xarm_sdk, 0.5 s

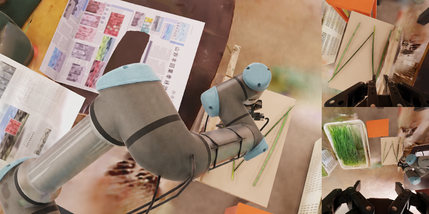R 380 -329 598, 47 4 -88, -2 100 3, 88. L 618 -4 53, -2 -1 -100, -41 91 0, 22. Camera 163 53 1363, 25 13 -96, 46 -89 0
right.set_servo_cartesian([379.6, -328.9, 598.0, 178.2, 28.1, -179.4])
right.set_gripper_position(850)
left.set_servo_cartesian([617.8, -3.5, 52.8, 179.9, -1.3, -155.8])
left.set_gripper_position(216)

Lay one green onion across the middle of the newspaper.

left.set_servo_cartesian([594.5, -43.1, 52.9, 180.2, 0.1, -154.8])
left.set_gripper_position(217)
